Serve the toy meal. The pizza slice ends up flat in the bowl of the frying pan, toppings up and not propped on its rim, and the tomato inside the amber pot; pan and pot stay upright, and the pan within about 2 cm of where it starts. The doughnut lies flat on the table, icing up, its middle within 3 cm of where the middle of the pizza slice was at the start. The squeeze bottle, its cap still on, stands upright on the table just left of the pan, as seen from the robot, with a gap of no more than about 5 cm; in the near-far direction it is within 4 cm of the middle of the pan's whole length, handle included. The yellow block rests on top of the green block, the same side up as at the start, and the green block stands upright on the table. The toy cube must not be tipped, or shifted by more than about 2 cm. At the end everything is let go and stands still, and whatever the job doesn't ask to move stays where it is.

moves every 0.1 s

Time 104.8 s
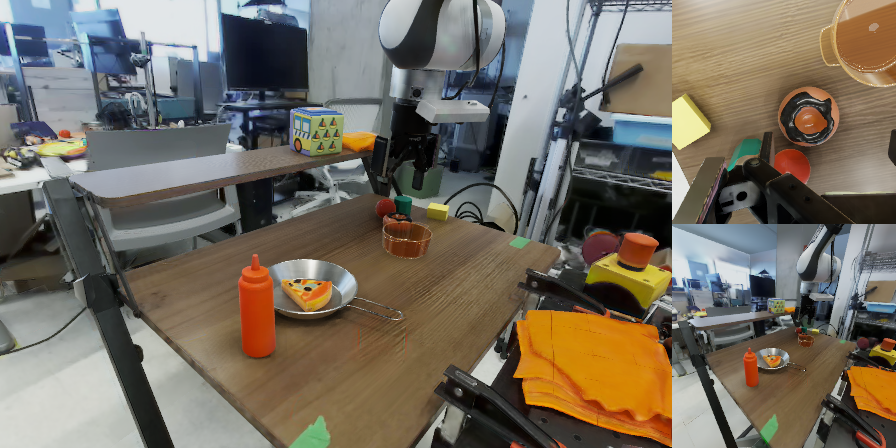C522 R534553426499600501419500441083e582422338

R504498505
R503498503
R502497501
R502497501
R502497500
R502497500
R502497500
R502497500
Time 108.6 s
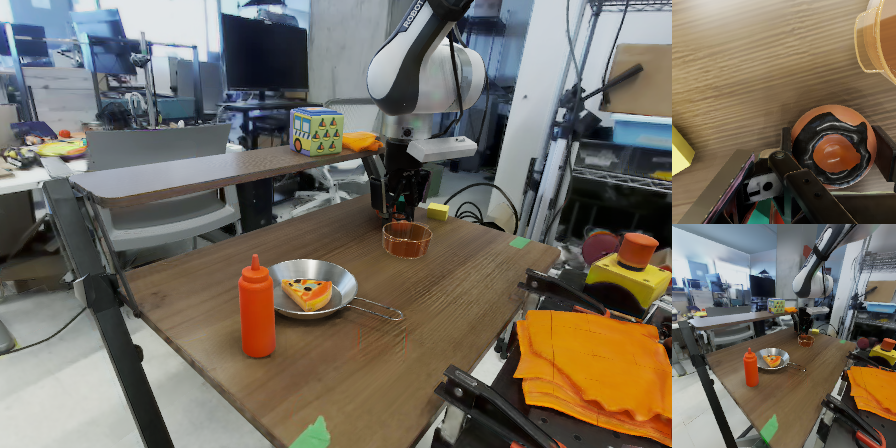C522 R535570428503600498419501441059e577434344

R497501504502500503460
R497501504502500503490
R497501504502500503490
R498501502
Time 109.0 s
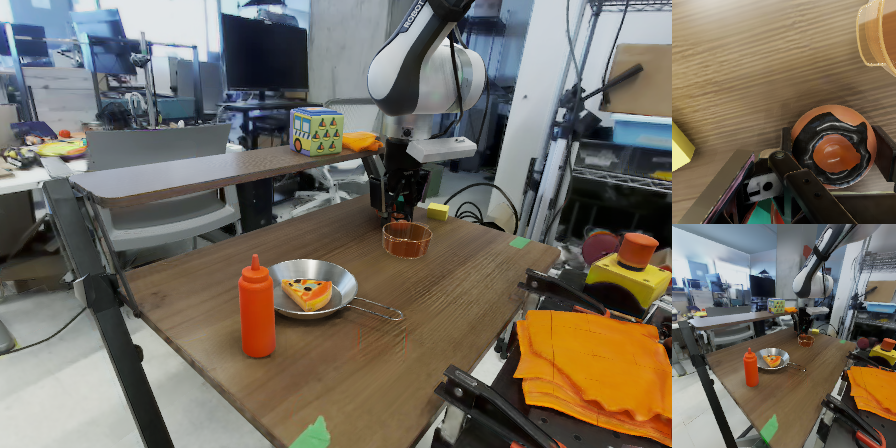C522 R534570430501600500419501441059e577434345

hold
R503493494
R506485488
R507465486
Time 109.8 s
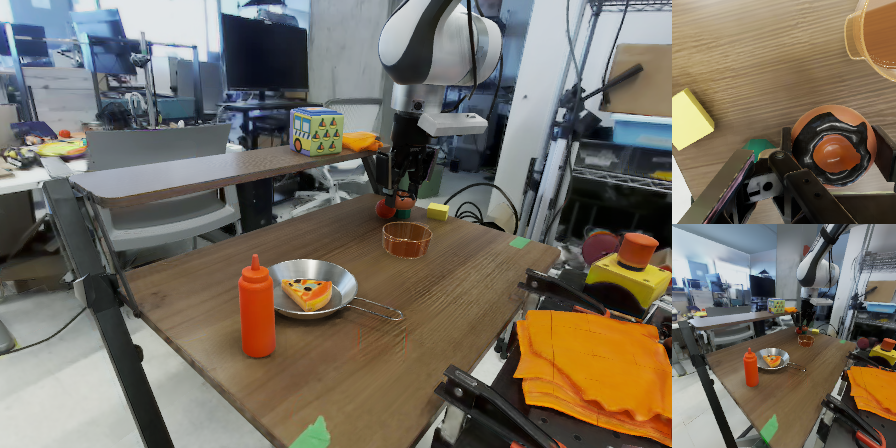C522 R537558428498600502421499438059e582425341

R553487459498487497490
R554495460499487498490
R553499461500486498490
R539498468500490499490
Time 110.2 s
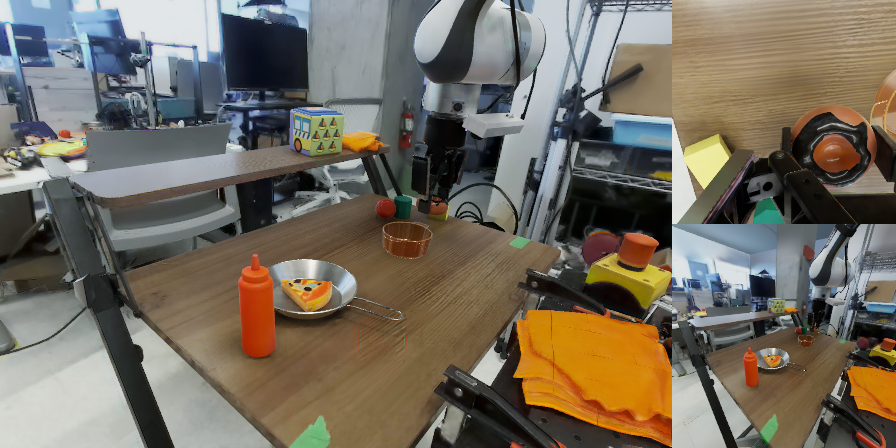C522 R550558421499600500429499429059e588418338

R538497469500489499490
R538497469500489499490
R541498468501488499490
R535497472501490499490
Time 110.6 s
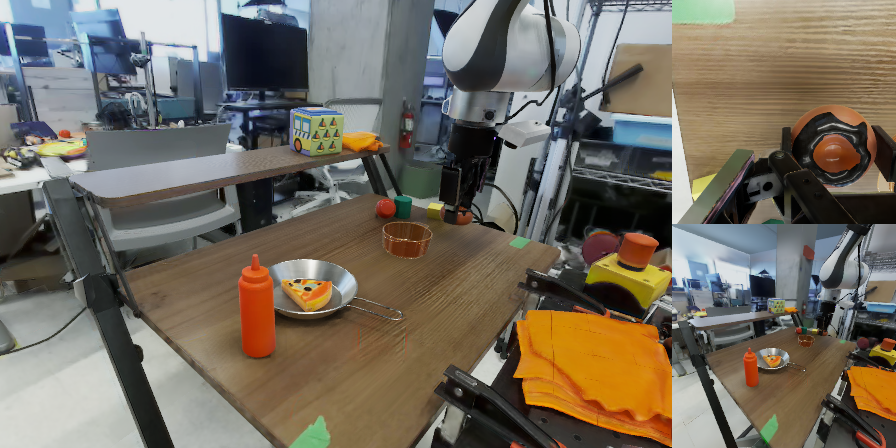C522 R560560415500600499436499423059e592415336

R532496473501491500490
R527494475500491500490
R524494477500492500490
R522494480501493500490
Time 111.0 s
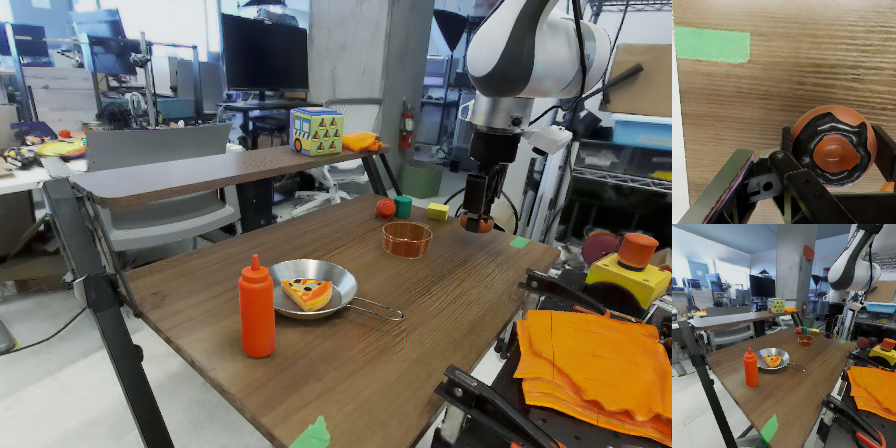C522 R568561411500600499442499419059e595412335

R519494482501494500490
R516494483501495499490
R514494484501495499490
R512494485501496499490
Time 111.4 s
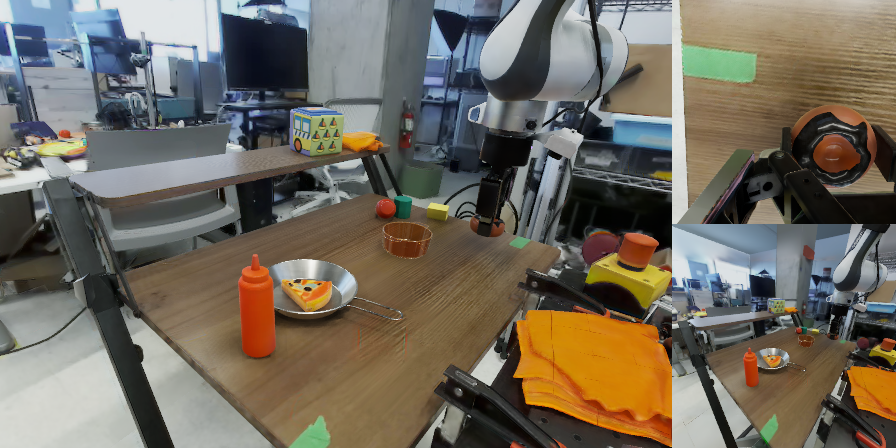C522 R571562409500600499445499416059e597411335

R513494485501496500490
R513494486500496500490
R511493487500497500490
R508492489
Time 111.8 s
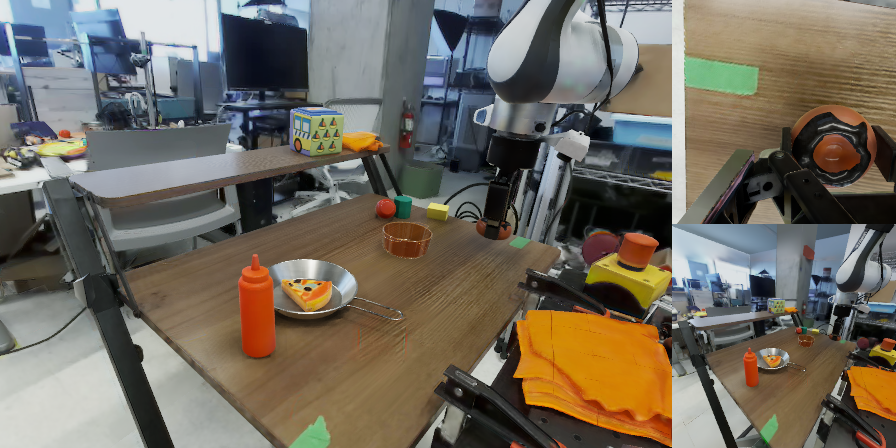C522 R574562407500600499447499415059e598411334

R505492490
R503492491
R503493491
R504493492
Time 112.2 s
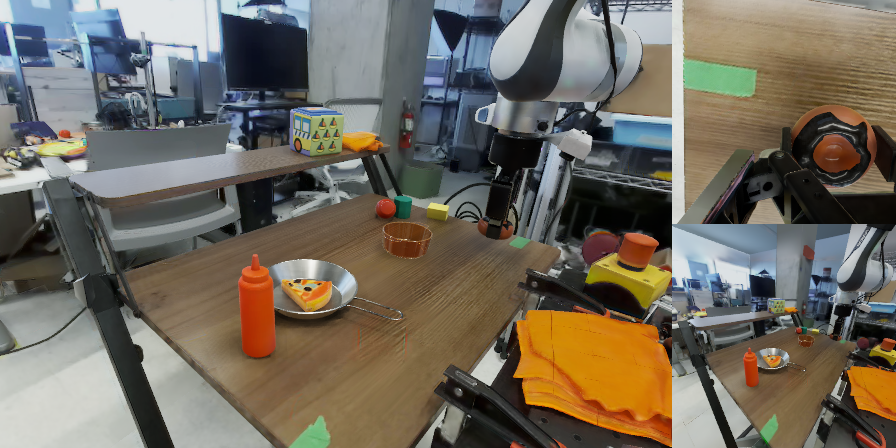C522 R574561406499600499447499415059e598410334

R504494494
R504495494
R504496495
R503496495
R503496495
R503496495
R503496495
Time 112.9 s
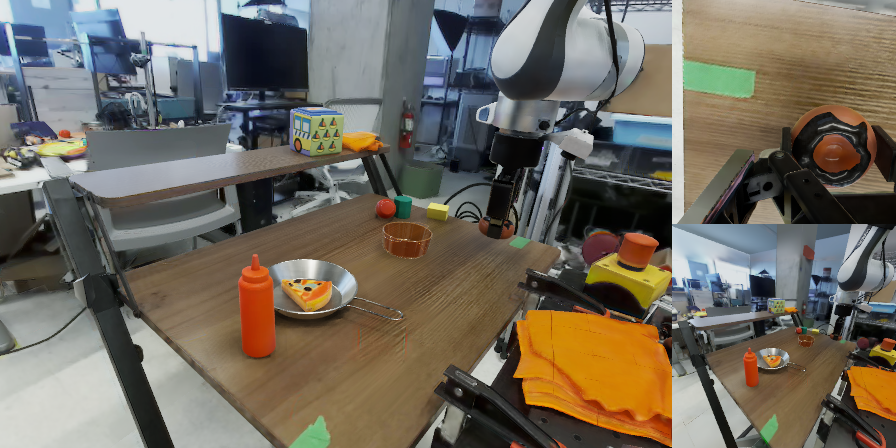C522 R574561406499600499448499415059e599409333

R504496495
R503496496
R502496497
R501497498
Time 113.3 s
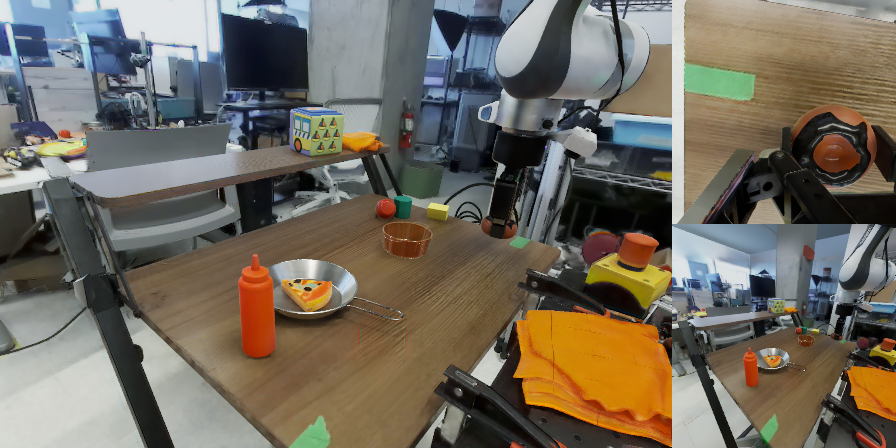C522 R575560405500600500448499414059e599409333

R501498498
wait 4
R500506501
R500514503
R500522505
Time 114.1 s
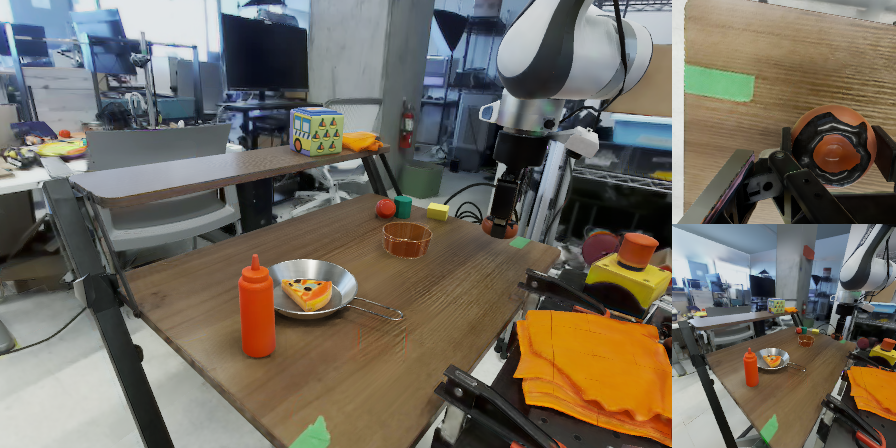C522 R575561405500600500448500414059e599409333

R499529506
R499531506
R498531507
R497526508
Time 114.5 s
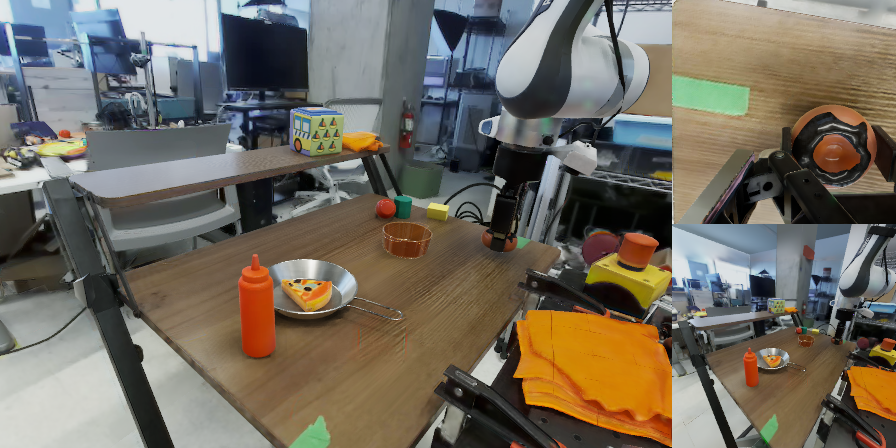C522 R576567404500600500448500414059e598412336

R496522509
R496516510500500500518
R496512510500500500518
R497509509500500500518
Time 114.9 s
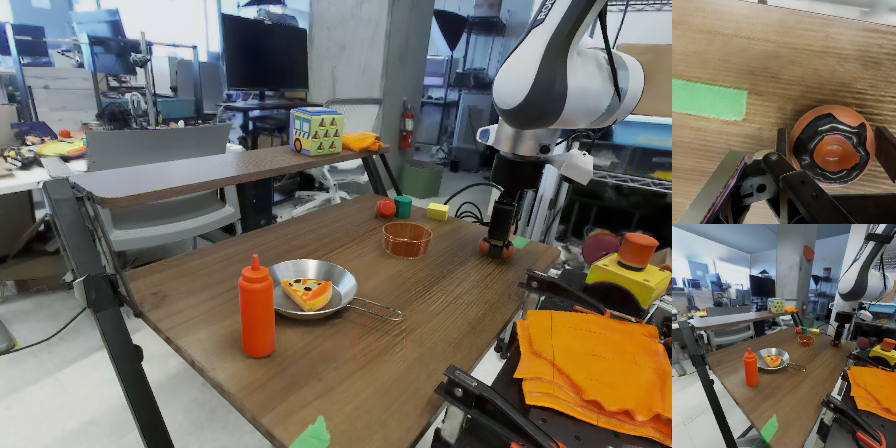C522 R575569404500600500448500414070e598414338

R497508509500500500512
R497508508
R497508508
R497508508
R497508507
R497509507
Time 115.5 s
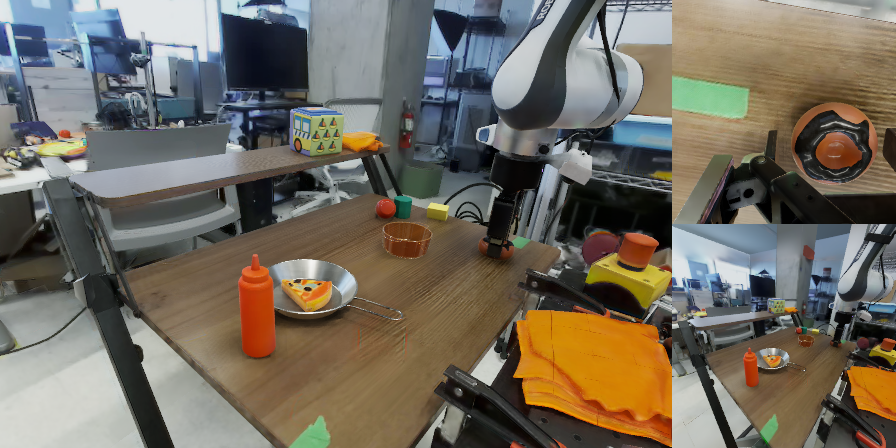C522 R575569405500600500448500414077e598414338

R498508506
R498507506
R498506505
R500498501
R501490497
R501471497500499500500
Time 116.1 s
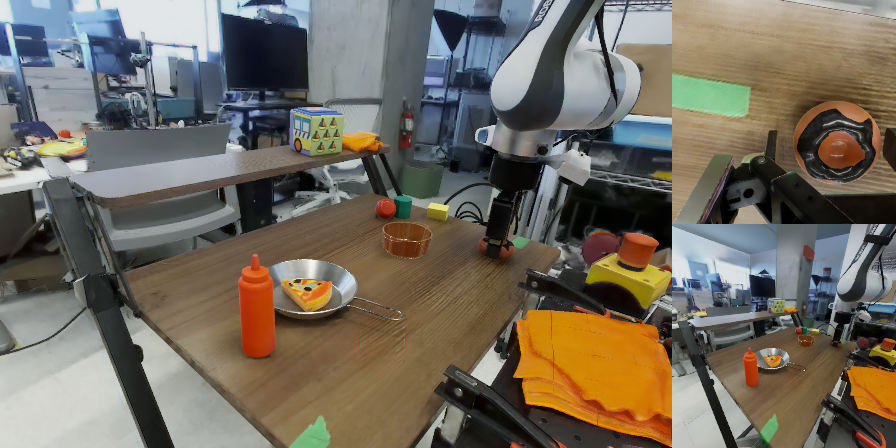C522 R575569405500600501448500414077e598413338

R501452497499497500500
R494438502499493499492
R487430506498489499492
R478446513498488499495
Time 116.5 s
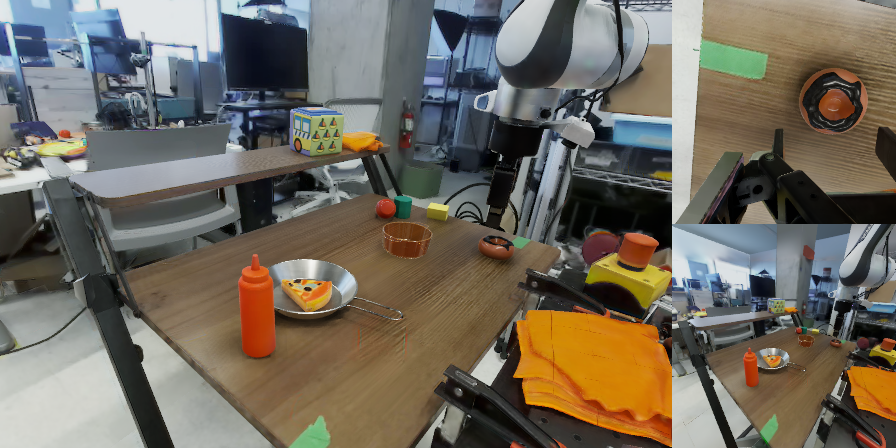C522 R572554409499600502454502411069e600407331

R470464519497487499500
R466483523497488498500
R463498527497488498500
R461506530497489498500
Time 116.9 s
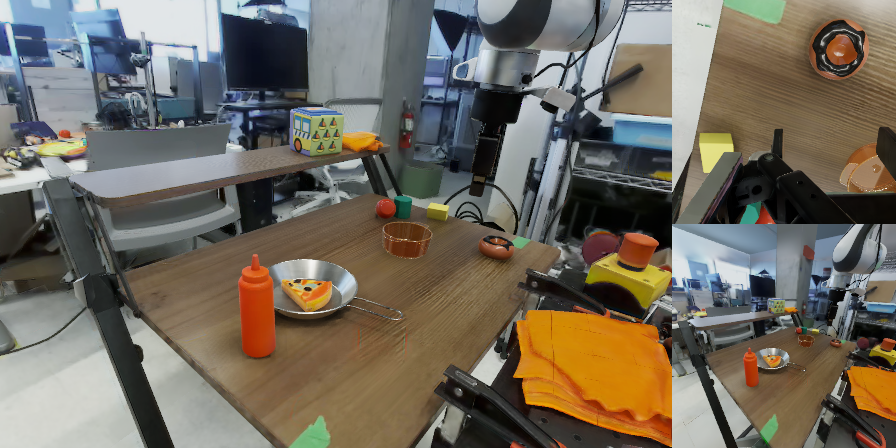C522 R563545415498600503465502407069e600406329

R461511532497489498500
R460513535497489498500
R460513536497489498500
R460513536497489497500
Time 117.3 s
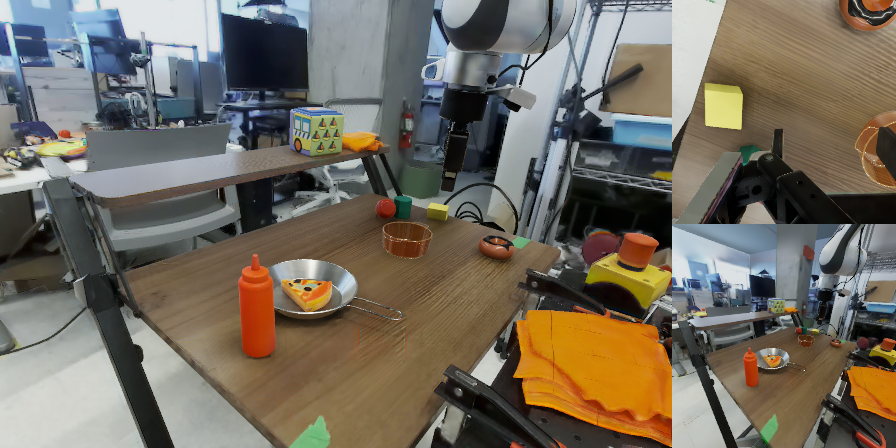C522 R553546424498600503474502403069e596412336

R459513537497488497500
R458512536497488497500
R459512535497489498500
R469511527497492498500
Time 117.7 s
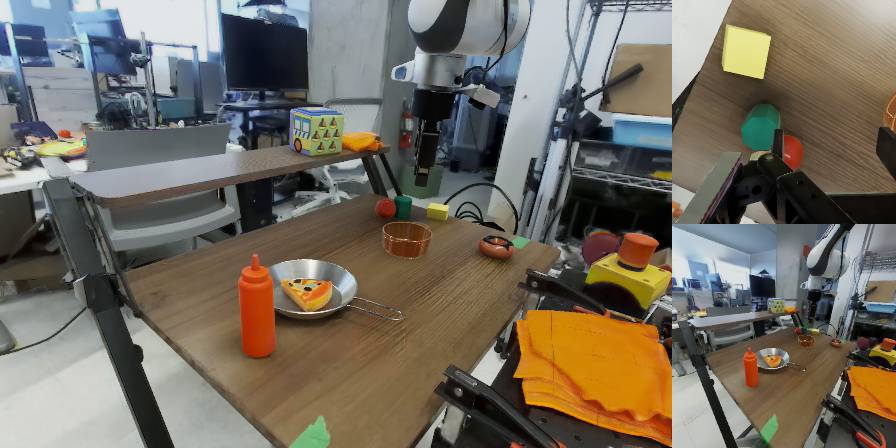C522 R542548433498600502484502401069e591420342

R473511523498493498500
R477511520498493498500
R478509517498494498500
R479508515497494498500
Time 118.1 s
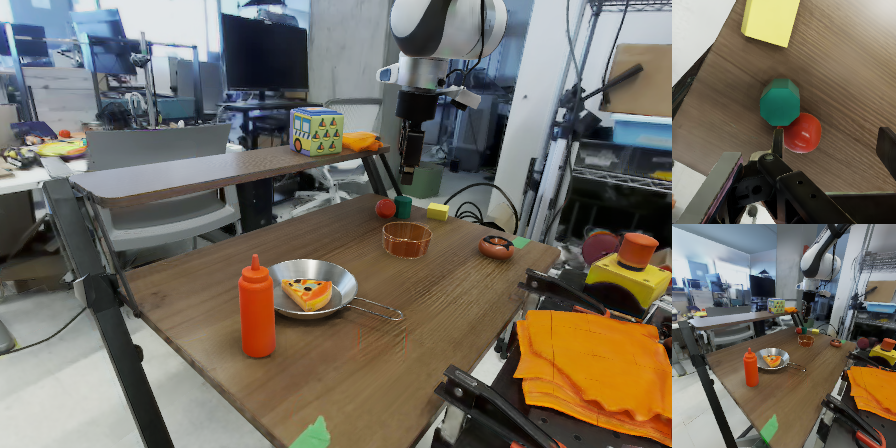C522 R537549438498600502489502401069e589426345

R481508512497495497500
R484508510498496497500
R485508508498496498500
R486508507498496498500
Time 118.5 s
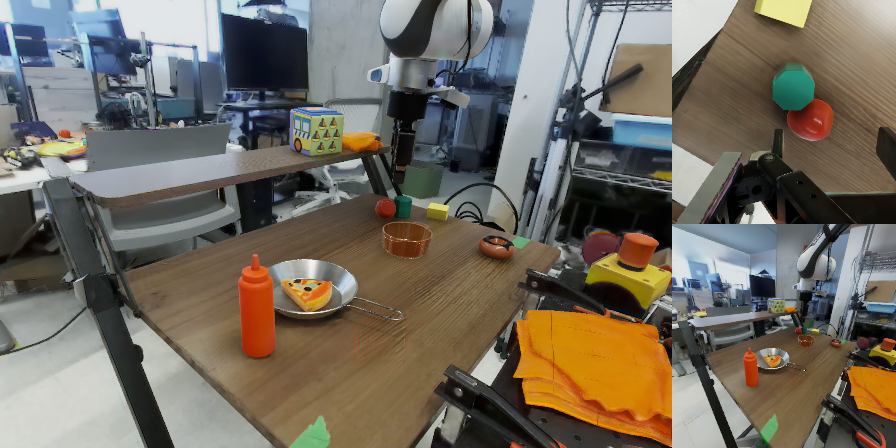C522 R533549442498600502493502400069e587430348

R487507506498496498500
R488507506498496498500
R490506504498497497500
R492506501497498497500
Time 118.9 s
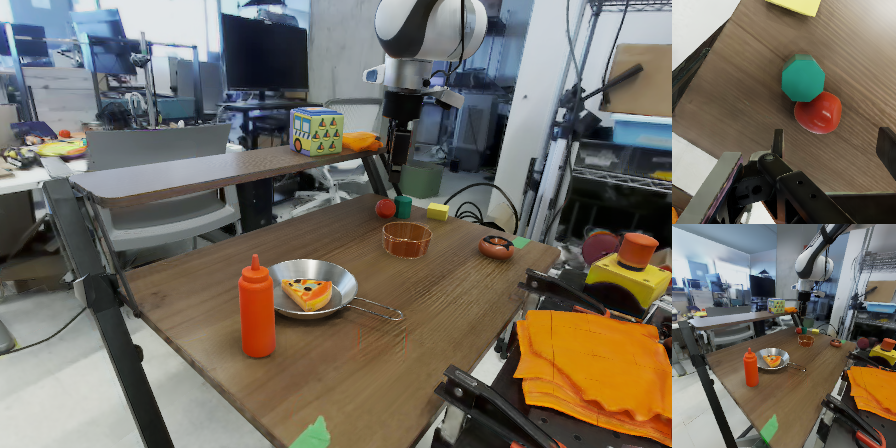C522 R532549444498600502495502400069e587432349

R493506500497498497500
R494506499498498498500
R494506498498498498500
R494506498498499498500
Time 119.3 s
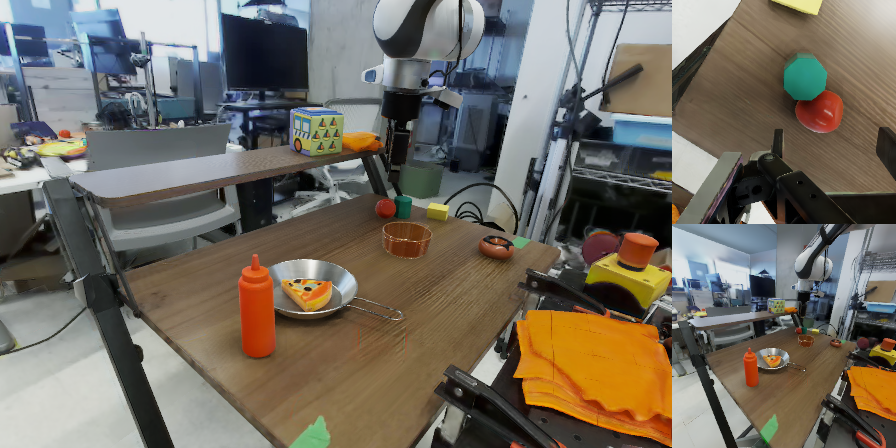C522 R531550444498600502495502400069e586433349

R494506498498499498500
R494506498498499498500
R494506498498499498500
R495506497498499498500
R495505498
R497504499
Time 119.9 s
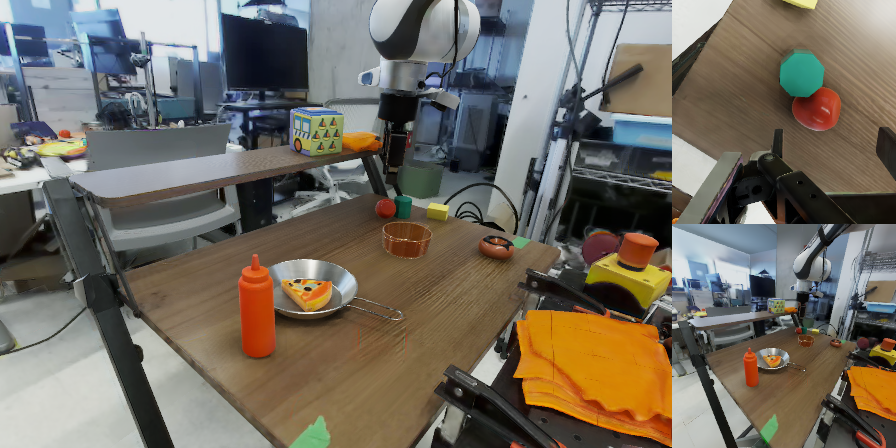C522 R530551443499600500496500400069e586434349

R499502500
hold
hold
hold
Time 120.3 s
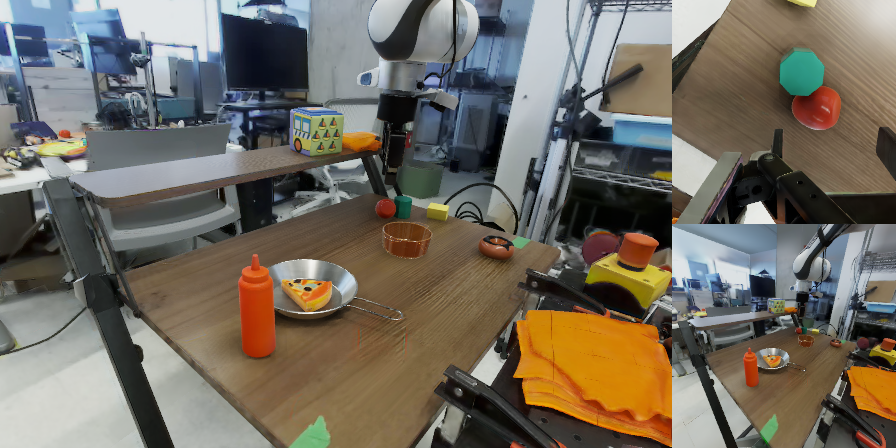C522 R530551443499600500496500400069e585435350

hold
hold
hold
hold
